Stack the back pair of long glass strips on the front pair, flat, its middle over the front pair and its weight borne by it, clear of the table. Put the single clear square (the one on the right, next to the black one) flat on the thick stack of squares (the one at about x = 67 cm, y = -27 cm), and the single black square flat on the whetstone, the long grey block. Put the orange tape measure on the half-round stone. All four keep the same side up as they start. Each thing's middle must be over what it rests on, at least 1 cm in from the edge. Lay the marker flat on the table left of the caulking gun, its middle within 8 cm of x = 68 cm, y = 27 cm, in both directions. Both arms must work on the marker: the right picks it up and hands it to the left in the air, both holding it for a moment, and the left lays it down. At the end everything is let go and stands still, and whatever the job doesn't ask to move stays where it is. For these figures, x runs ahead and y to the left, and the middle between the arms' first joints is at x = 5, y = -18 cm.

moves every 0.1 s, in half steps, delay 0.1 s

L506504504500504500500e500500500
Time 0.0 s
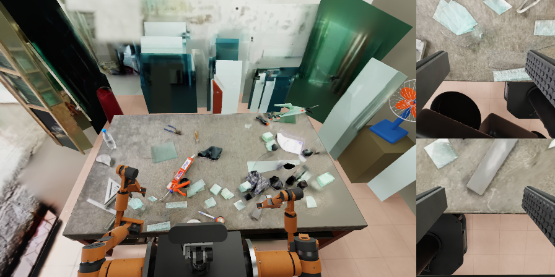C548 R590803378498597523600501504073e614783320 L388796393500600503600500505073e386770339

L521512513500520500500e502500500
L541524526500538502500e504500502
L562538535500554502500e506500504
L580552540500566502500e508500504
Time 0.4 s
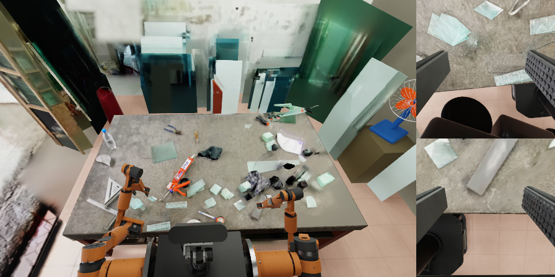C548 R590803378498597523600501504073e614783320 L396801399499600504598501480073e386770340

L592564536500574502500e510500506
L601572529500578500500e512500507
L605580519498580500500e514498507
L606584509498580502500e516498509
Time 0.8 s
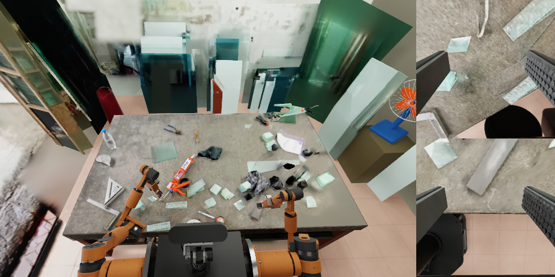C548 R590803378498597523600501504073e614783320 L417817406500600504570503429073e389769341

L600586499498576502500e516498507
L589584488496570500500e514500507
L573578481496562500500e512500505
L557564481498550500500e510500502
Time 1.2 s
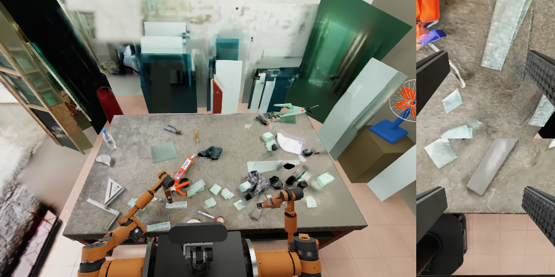C548 R590803378498597523600501504073e614783320 L436835405500600502523502403073e392769343

L543550480498538500500e508502500
L525528487498520500500e504500500
L508508492498508500500e502500500
L502500496
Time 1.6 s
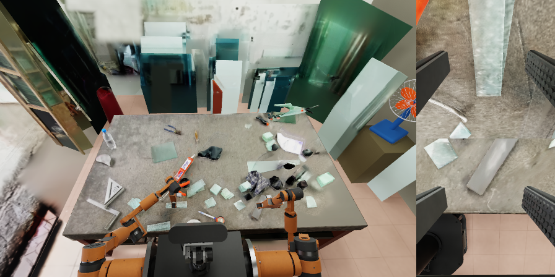C548 R590803378498597523600501504073e614783320 L441842403499600501506501400073e393769343

hold
L502500496
L502500496
L502500496
hold
L502510498500500498490
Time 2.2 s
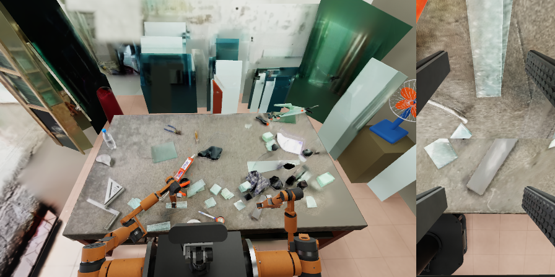C548 R590803378498597523600501504073e614783320 L441842403499600501505501400073e393769343

L506522496500500498490
L504526496500500500493
L502526498
L502516500
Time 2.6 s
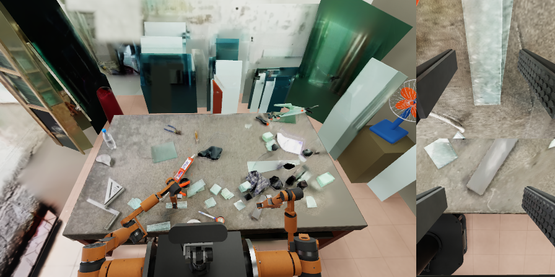C548 R590803378498597523600501504073e614783320 L442847402500600501506500400061e394770342

L502514500
L500518500
L500518498
L500512498
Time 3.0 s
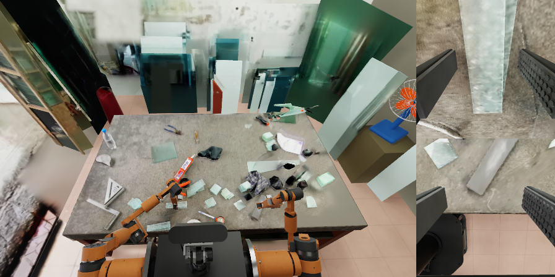C548 R590803378498597523600501504073e614783320 L442850402500600501506501400062e394770342

L500508500
L500504500500502500476
L500502500500502500476
L500500500500500500484
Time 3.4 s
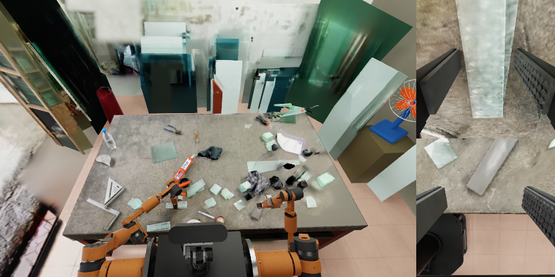C548 R590803378498597523600501504073e614783320 L442851402500600501505501400047e394771341

L500500500500500500492
L500500500500500500491
L500500498500500500491
L500490500
L500478500
L500474500
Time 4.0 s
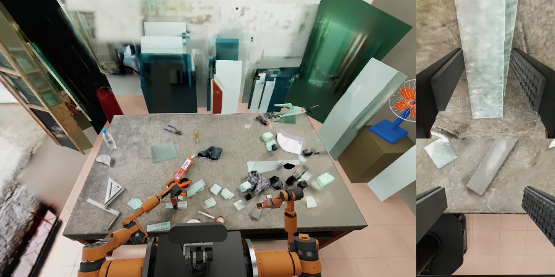C548 R590803378498597523600501504073e614783320 L442849402500600500504500400047e394770342

L500474500
L500474500
L500474500
L500484502
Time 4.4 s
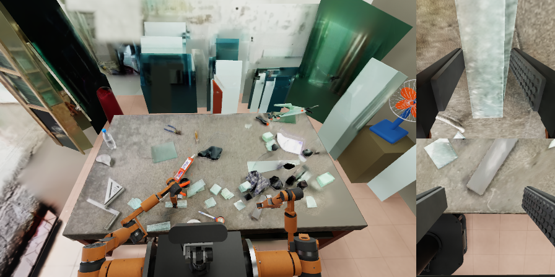C548 R590803378498597523600501504073e614783320 L442844402500600500504500400047e394770342

hold
hold
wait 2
L494502492e494506494
L477506471500496500490e475518475
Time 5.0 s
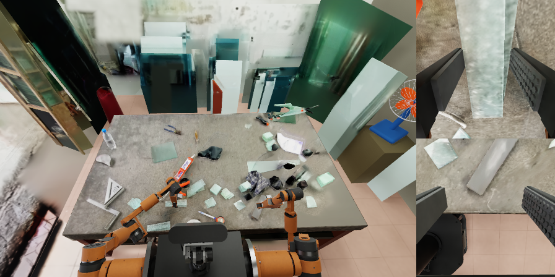C548 R590803378498597523600501504073e614783320 L441843400500600501505501400047e390771339

L457512444498492500490e454530454
L440512421498492500490e435538433
L430506405500492500490e426540418
L427502392500492500490e422536410
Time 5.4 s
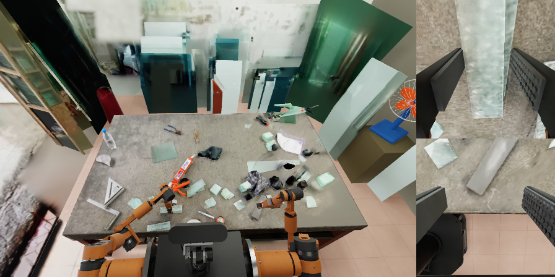C548 R590803378498597523600501504073e614783320 L431844386501600500510500401047e381776329

L427494392500494502490e424526410
L434488403500494502490e434516421
L450486422e449508438
L468490452498498500490e468502462
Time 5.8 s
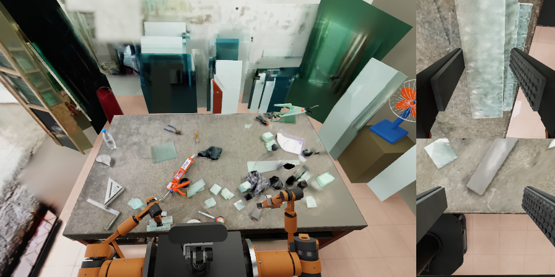C548 R590803378498597523600501504073e614783320 L418842366500600500514500401047e368781315

L487496481e489500487
hold
hold
hold
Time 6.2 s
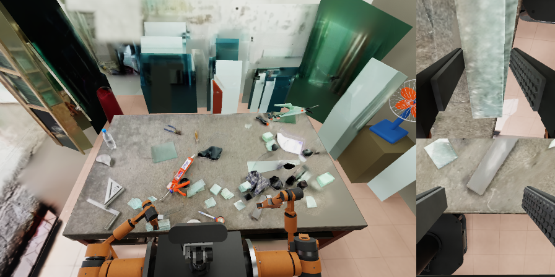C548 R590803378498597523600501504073e614783320 L416842364500600500515500401047e365781311

hold
L500510500
L500518500
L500520500
L500520500
L500520500
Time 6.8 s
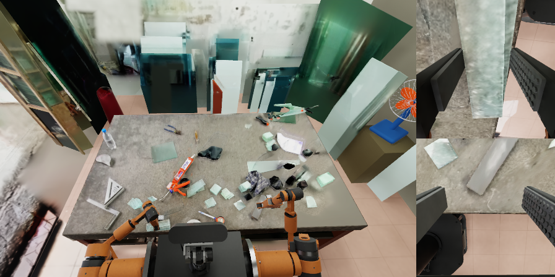C548 R590803378498597523600501504073e614783320 L416845364501600500515500401047e365781310

L500520500
L500512500
L500508500
L500512500
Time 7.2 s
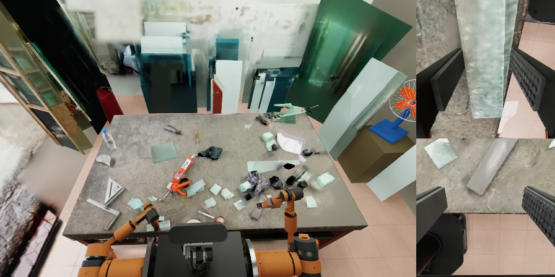C548 R590803378498597523600501504073e614783320 L416848364501600500516500401047e365782309

L500508500500500500514
L500502500500500500514
L500500500500500500512
hold
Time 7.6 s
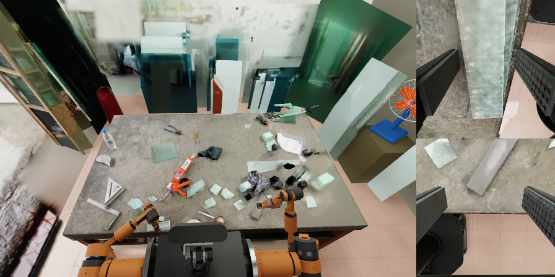C548 R590803378498597523600501504073e614783320 L416849364501600500516500401059e365782309

hold
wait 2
L500492500
L500482500
L500478500
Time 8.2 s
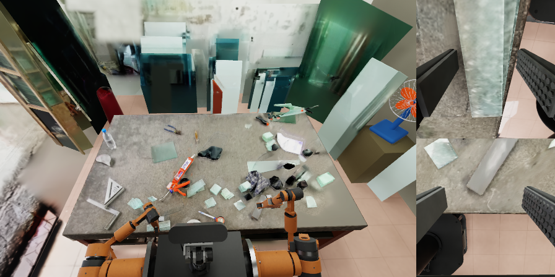C548 R590803378498597523600501504073e614783320 L416848364500600500515500401059e365782309

L500478500
L500478500500500500478
L500478500500500500478
L500488500500500500485
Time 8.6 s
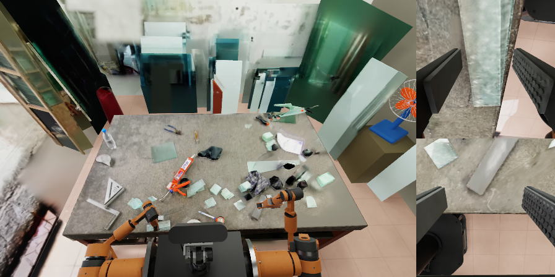C548 R590803378498597523600501504073e614783320 L416843364500600500515500401035e365781310

hold
hold
hold
hold
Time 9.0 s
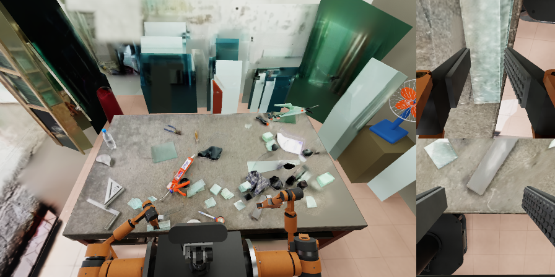C548 R590803378498597523600501504073e613783320 L416843364500600500515500401035e365781310

R500502506500504502500e498500502
R497508524500514506500e490500510
R494514548498526510500e479498519
R491522566495536514500e469498529
R488534578493544516500e460496532
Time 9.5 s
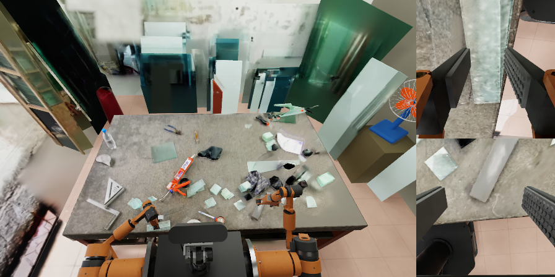C548 R589806387495598521598508485073e610783323 L416843364500600500515500401035e365781311

R488546584489550514500e454494538
R486556585487552511500e448490542
R482566581487552511500e444488539
R477574571486550507500e444486537
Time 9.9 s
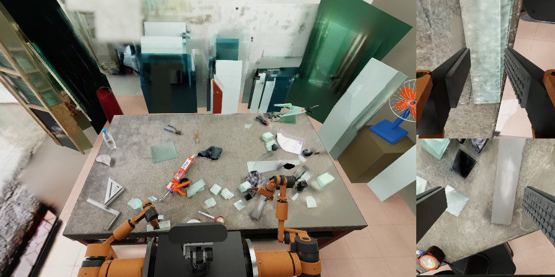C548 R586818405493599515583514446073e599781331 L416843364500600500515500401035e365781311

R475578559484546503500e444484539
R472578547484540499500e446482536
R468574533486534497500e450482532
R469562523488528495500e457484526
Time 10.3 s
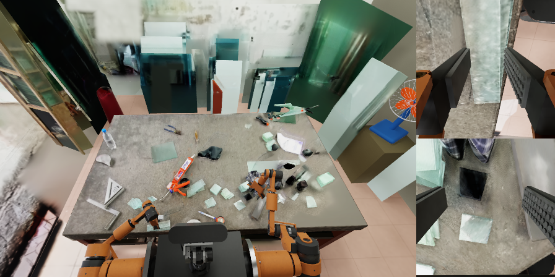C548 R580837416497600504559505419073e588777339 L416843364500600500515500401035e365781311

R471552515490520496500e463484522
R480536509494514496500e473488515
R488522503496508496500e486492509
R494508502e494496504
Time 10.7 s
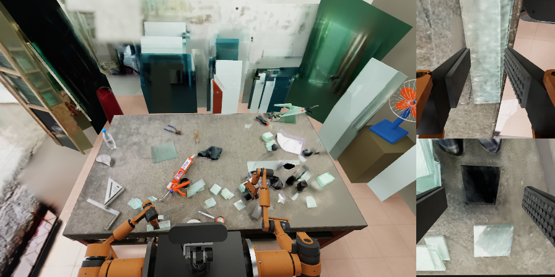C548 R576844417500600500551500414073e582775342 L416843364500600500515500401035e365781311

hold
hold
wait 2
R500508502500500500484
R500516502500500500484
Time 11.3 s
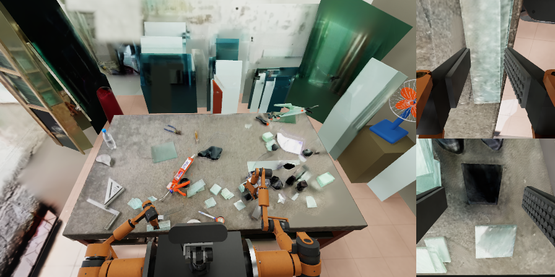C548 R576844418500600500551500414069e582775342 L416843364500600500515500401035e365781311

R500520502500500500488
R502520502
R500520502
R500520500
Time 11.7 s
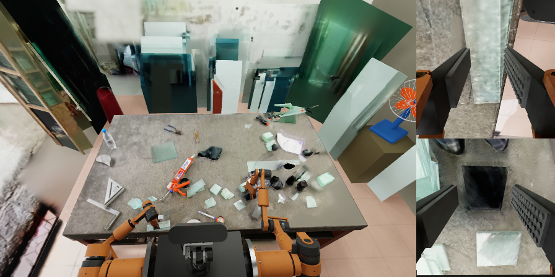C548 R576848419500600500551500414054e582775342 L416843364500600500515500401035e365781311

R500514500
R500510500
R500506500500500500481
R500502500500500500481
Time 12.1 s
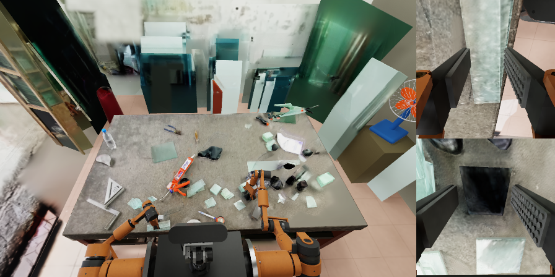C548 R576851419500600500551500414049e582775342 L416843364500600500515500401035e365781311

R500500500500500500487
R500500498500500500493
R500500500500500500493
R500500500500500500493
R500488500
R500478500
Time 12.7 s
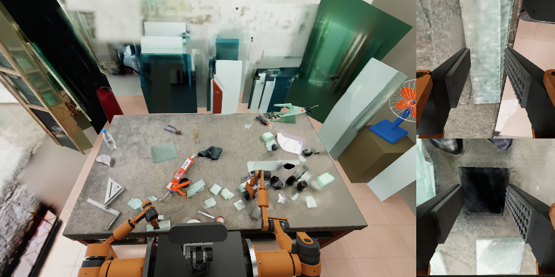C548 R576850418500600500551500414043e582775342 L416843364500600500515500401035e365781311

R500476500
R500476500
R500474502
R500474500
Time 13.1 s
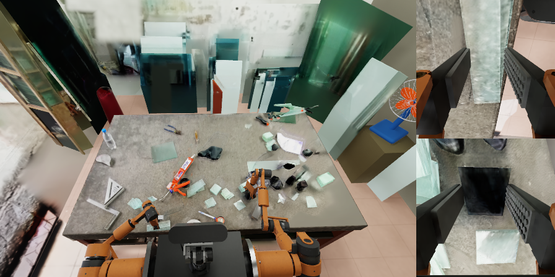C548 R576845418500600500551500414043e582775343 L416843364500600500515500401035e365781311

R500474500
R500474500
R500484502
R500496502
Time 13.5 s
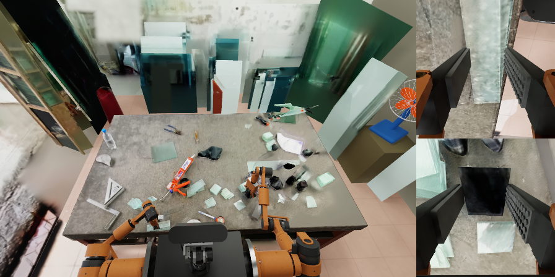C548 R576840418500600500551500414043e582774343 L416843364500600500515500401035e365781311

hold
hold
R512500491500494502490e510506492
R544504468500480502490e533522472
R577506442500468500490e556536449
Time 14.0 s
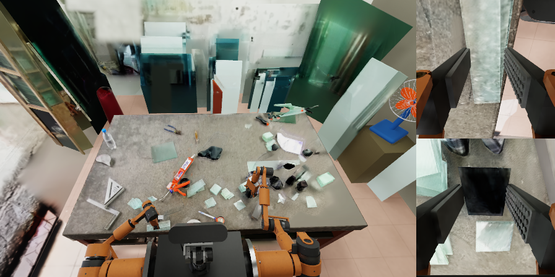C548 R582840414499600500561501421043e587777339 L416843364500600500515500401035e365781311

R592504426500462500490e569538437
R581502428500464498490e563530439
R552500448500476498490e542520456
R521500477498492500490e517506483
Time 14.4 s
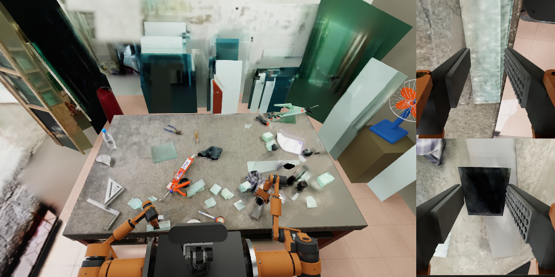C548 R596841402500600500576500436043e596782331 L416843364500600500515500401035e365781311

R504500496
hold
hold
hold
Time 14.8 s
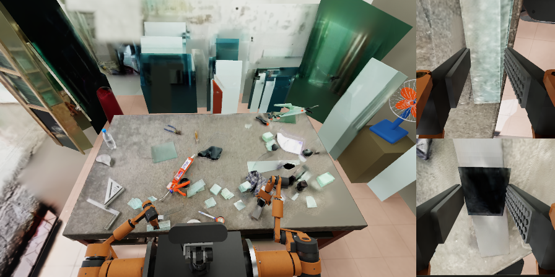C548 R596841402500600500577500436043e597783329 L416843364500600500515500401035e365781311

R498508500
R498514502
R498512502
R498510500
R498512500
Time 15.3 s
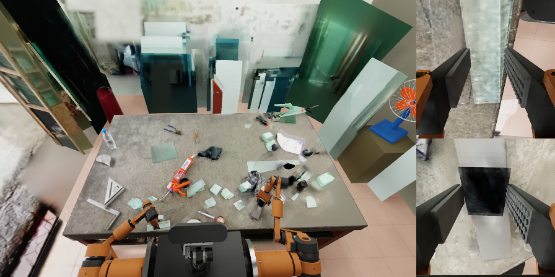C548 R596843402500600500577500436043e597783329 L416843364500600500515500401035e365781311

R500508500
R500502500500500500514
R500500500500500500514
R500500500500500500512
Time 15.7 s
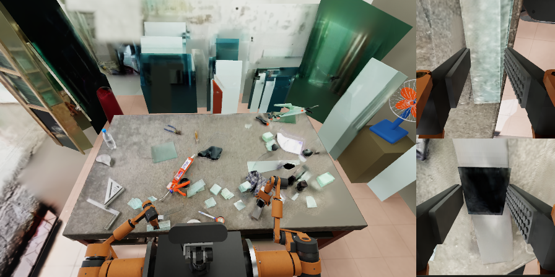C548 R596844402500600500577500436053e597783329 L416843364500600500515500401035e365781311

hold
hold
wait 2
R500488500
R500476500
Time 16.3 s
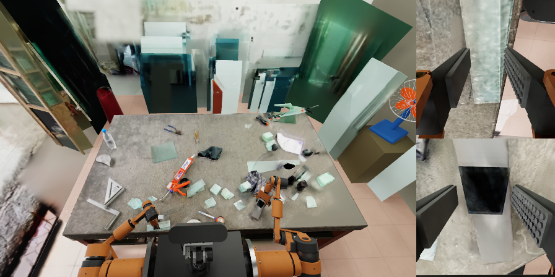C548 R596843402500600500577500436055e597783329 L416843364500600500515500401035e365781311

R500474500500500500517
R500474500500500500517
R500484500500500500512
R500496500
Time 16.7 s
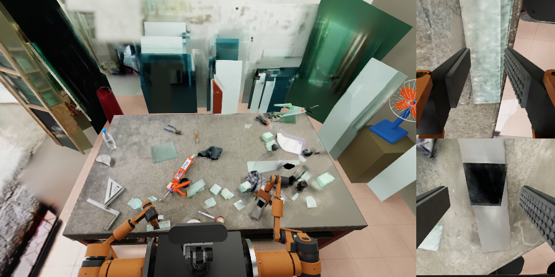C548 R595838402500600500577500436070e597782330 L416843364500600500515500401035e365781311

hold
hold
R486506501500504498500e486502497
R446518503502516494500e448508496
R398528505504528492500e406510490
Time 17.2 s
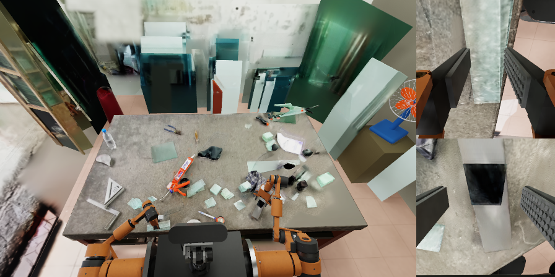C548 R588840403503600501570498428070e588783329 L416843364500600500515500401035e365781311

R366528504506534490500e383506484
R356520501508534490500e375498480
R376508498510528492500e393494479
R418500498508516496500e431494483
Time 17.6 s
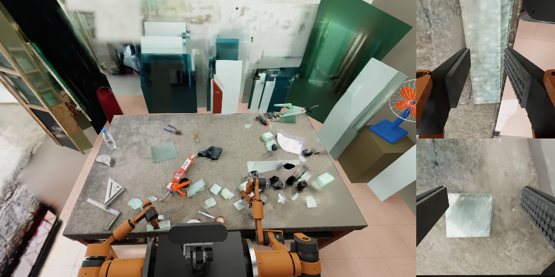C548 R563844403509599505552499415070e571783327 L416843364500600500515500401035e365781311

R464500498e472496495
R492500500
hold
hold
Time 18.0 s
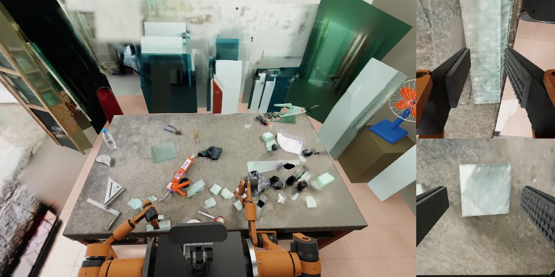C548 R559844403510599506550501414070e565783325 L416843364500600500515500401035e365781311

hold
R502510500
R504520502
R504524500
R502524500
R502524500
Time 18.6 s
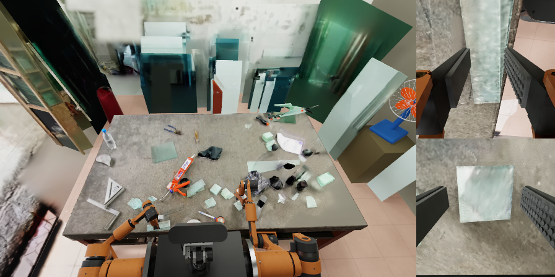C548 R560849403510599507550501414070e566783324 L416843364500600500515500401035e365781311

R500524500
R500516500e514502503
R500510500e516502503
R502504500500500498484
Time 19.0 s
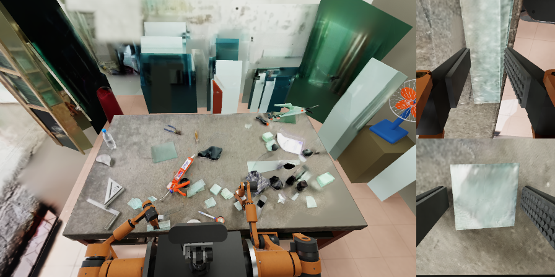C548 R560852403510599506550500413070e567784324 L416843364500600500515500401035e365781311

R500500500500500500484
R500500498498500500488
R500502500500500500492
R498500502500500500492
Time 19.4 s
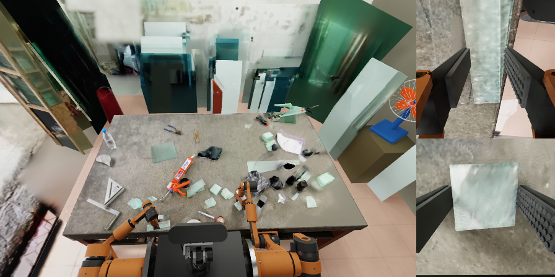C548 R560852403510599506550500413063e568784324 L416843364500600500515500401035e365781311

R500500500500500500492
R500490500
R500478500
R500474500
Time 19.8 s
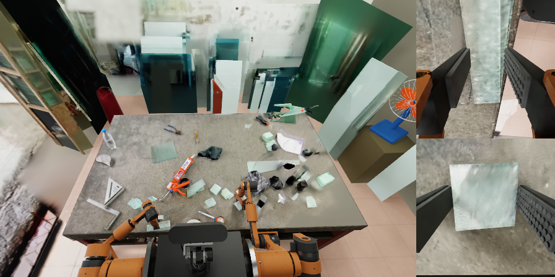C548 R560851403510599506550500413063e567784324 L416843364500600500515500401035e365781311

R498476500
R498474500
R500474500
R500474500
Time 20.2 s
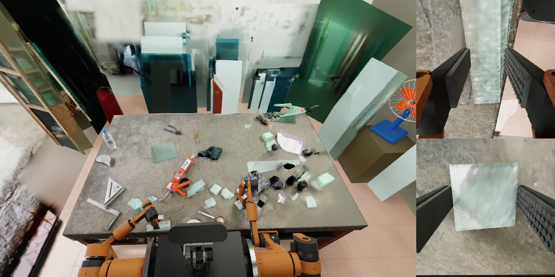C548 R560845403511599506550500413063e567783325 L416843364500600500515500401035e365781311

R500474500
R500484502
Re510500504
Re510502502
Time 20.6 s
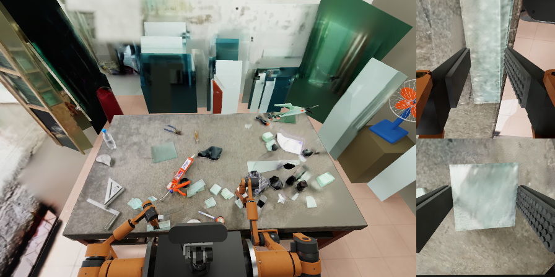C548 R560842403510599506550500413063e567783326 L416843364500600500515500401035e365781311

hold
hold
hold
R496500502500496500490e500500502
R486500507500488502490e500498506
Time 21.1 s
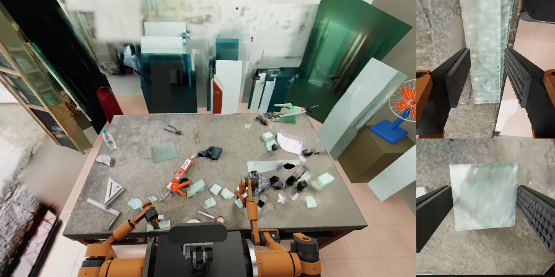C548 R560842403510599506551500414063e568782327 L416843364500600500515500401035e365781311

R471498517500478502490e499494512
R459496524502468502490e499492518
R447496530502458504490e501488524
R438496531502452504490e501484530
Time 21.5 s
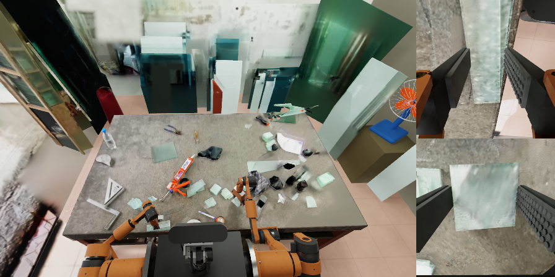C548 R549841408505599509574502432063e568780331 L416843364500600500515500401035e365781311

R432494533502446502490e498482534
R428494535502440502490e498478538
R426494535502438502490e498476542
R430494531502436502490e500474540
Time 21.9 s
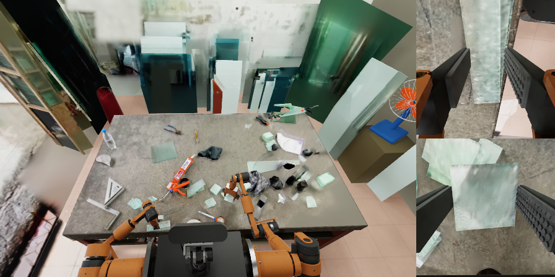C548 R536840414500599511594504467063e568777338 L416843364500600500515500401035e365781311

R435494529502434502490e500472542
R439498527502436500490e500470542
R447498528504438500490e500470542
R455496526504440500490e502468540
